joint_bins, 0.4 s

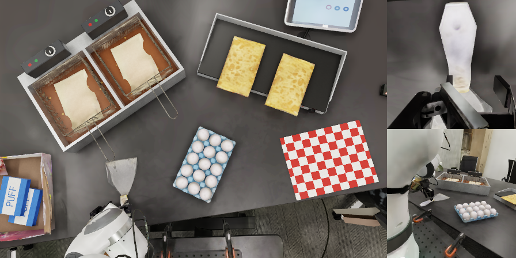R joints 51 23 -11 -143 -84 172 120, 318 315 27, 30 1 -95, -9 100 -2, 56. Camera 451 -1 1072, 13 5 -99, 1 -100 -5

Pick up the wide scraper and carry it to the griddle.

128 127 127 127 124 128 131 161
